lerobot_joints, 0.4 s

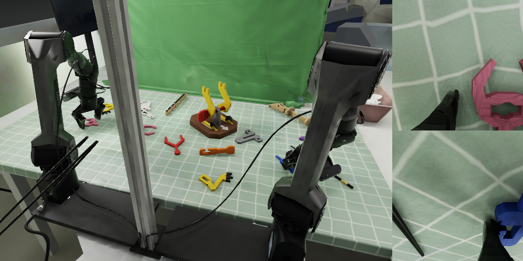R joints -25 96 -36 55 34 64, 287 -314 15, 36 35 -86, -71 71 -1, 34. L joints 21 111 -67 16 46 -74, 332 472 15, 3 26 -97, 99 -15 -1, 79. Camera -390 -207 531, 81 25 -54, 29 -96 0
{"right_j1.pos": -25.0, "right_j2.pos": 96.5, "right_j3.pos": -35.6, "right_j4.pos": 54.6, "right_j5.pos": 33.7, "right_j6.pos": 64.3, "right_grip.pos": 34, "left_j1.pos": 20.7, "left_j2.pos": 110.5, "left_j3.pos": -67.2, "left_j4.pos": 16.0, "left_j5.pos": 45.6, "left_j6.pos": -73.6, "left_grip.pos": 79}

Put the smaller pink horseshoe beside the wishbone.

{"right_j1.pos": -25.0, "right_j2.pos": 96.5, "right_j3.pos": -35.6, "right_j4.pos": 54.6, "right_j5.pos": 33.7, "right_j6.pos": 64.3, "right_grip.pos": 33, "left_j1.pos": 21.2, "left_j2.pos": 110.7, "left_j3.pos": -66.5, "left_j4.pos": 16.1, "left_j5.pos": 43.8, "left_j6.pos": -74.0, "left_grip.pos": 80}
